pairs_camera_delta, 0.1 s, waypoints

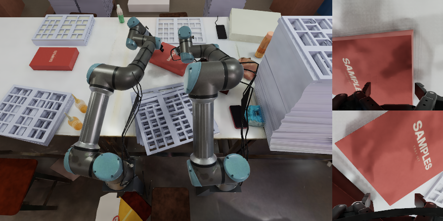R 163 -414 1277, 19 8 98, -49 -86 17, 87. L -56 -472 1355, 52 29 80, -73 -35 59, 87. Camera 984, -1 -51 -86

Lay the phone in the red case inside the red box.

R: position x=+0 y=-2 z=-4 rotation rx=+0.1 ry=+0.3 rz=-0.1 grip=+1 | L: position x=+0 y=+0 z=+0 rotation rx=+0.0 ry=+0.6 rz=+0.1 grip=+1
